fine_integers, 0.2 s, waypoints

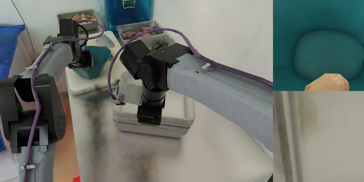R 376 15 160, 36 1 -93, 92 -13 36, 64. L 638 280 128, 68 5 -74, 8 -100 0, 33. Camera 20 52 595, 70 1 -71, 1 -100 0
37608,1542,15951,21594,18924,4131,6373,63799,28003,12775,-28973,-1146,-11309,3322

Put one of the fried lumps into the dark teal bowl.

36311,1308,12934,21906,19561,3205,6784,64773,27241,13445,-28787,-1007,-11885,4368
